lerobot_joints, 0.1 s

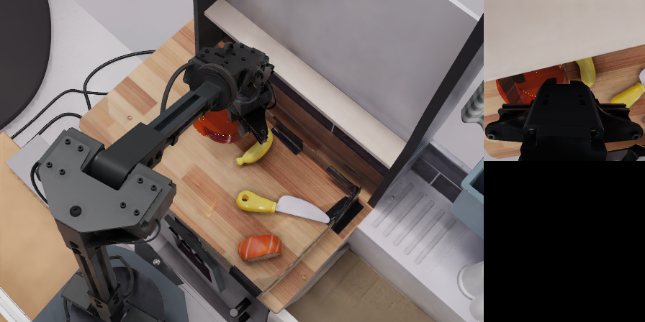R joints 17 9 26 2 54 27, 282 83 63, 1 1 -100, -21 -98 -2, 16. Camera 32 -173 869, 24 25 -94, 72 -69 0
{"j1.pos": 17.2, "j2.pos": 8.9, "j3.pos": 26.3, "j4.pos": 1.8, "j5.pos": 54.3, "j6.pos": 27.1, "grip.pos": 29}

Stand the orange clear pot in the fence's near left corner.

{"j1.pos": 17.1, "j2.pos": 10.3, "j3.pos": 28.1, "j4.pos": 1.9, "j5.pos": 50.9, "j6.pos": 26.8, "grip.pos": 28}
